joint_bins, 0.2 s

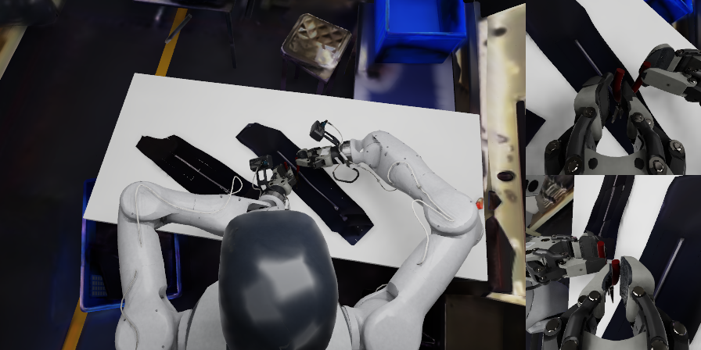R joints -156 49 131 -75 35 -55 19, 483 -113 138, 3 91 -41, 81 -26 -53, 9. L joints -5 -75 19 -110 -86 38 62, 455 -76 125, 80 -32 -50, 1 -84 55, 9. Camera 74 6 1144, 34 0 -94, -2 -100 -1

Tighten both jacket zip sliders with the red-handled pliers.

123 109 139 125 122 129 140 0 131 113 127 141 129 128 123 0
